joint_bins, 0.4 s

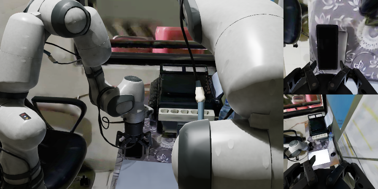R joints 9 -64 4 -138 -3 100 12, 294 -245 556, 46 -2 -89, -1 -100 1, 89. L joints -21 21 -6 -143 8 164 -53, 407 87 6, 1 0 -100, 31 -95 0, 89. Camera -582 -302 828, 84 30 -45, 34 -94 0

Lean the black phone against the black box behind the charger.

128 128 128 128 128 128 128 255 129 128 127 128 127 128 129 244
